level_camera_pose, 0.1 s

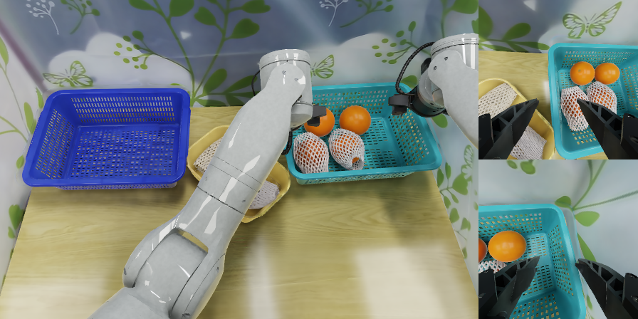R 408 633 492, 23 90 38, 97 -18 -15, 65. L 108 626 455, 15 90 40, 99 -16 -1, 65. Camera 772, 0 86 50, 100 0 0
R602658373523590538597482485065 L527656364515590540599484499065

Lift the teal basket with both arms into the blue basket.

R603657373521589539597483485065 L526657363512591539599487501065
